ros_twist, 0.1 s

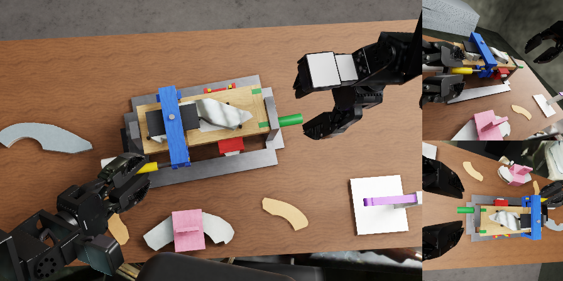R 384 -172 394, -6 42 -90, 99 13 0, 48. L 303 118 346, 56 -64 -52, -73 -10 -67, 15. Camera 163 0 1266, 20 -1 -98, -6 -100 0

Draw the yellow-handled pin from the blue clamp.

right_twist: {linear: {x: 0.000, y: 0.000, z: 0.000}, angular: {x: 0.00, y: 0.00, z: 0.00}}
right_gripper: {position: 0.049}
left_twist: {linear: {x: -0.005, y: 0.022, z: -0.003}, angular: {x: 0.00, y: 0.00, z: 0.00}}
left_gripper: {position: 0.011}
